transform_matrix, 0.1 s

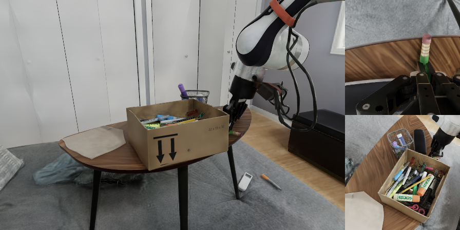R 554 86 21, 21 20 -96, -34 93 12, 7. Camera 36 595 309, 82 -48 -32, -52 -86 -4
matrix: -0.918 -0.338 0.206 0.554 -0.300 0.934 0.196 0.086 -0.259 0.118 -0.959 0.021; gripper: 0.007

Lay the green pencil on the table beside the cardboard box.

matrix: -0.919 -0.338 0.206 0.554 -0.300 0.934 0.195 0.086 -0.258 0.118 -0.959 0.021; gripper: 0.000
